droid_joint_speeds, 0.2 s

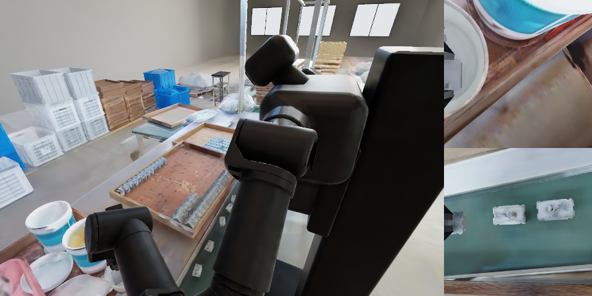R joints 56 -52 -38 -108 33 3 70, 175 -577 67, -1 -13 -99, 99 -13 1, 6. L joints -4 56 -16 -115 29 69 -25, 386 324 50, 28 -23 -93, -62 -79 1, 30. Camera -45 562 698, 36 -79 -50, -91 -41 0

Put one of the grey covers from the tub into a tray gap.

[-0.26, -0.12, 0.50, 0.32, 0.05, 0.05, -0.31, 1.00, -0.01, 0.06, 0.12, -0.14, 0.09, 0.16, -0.01, 1.00]
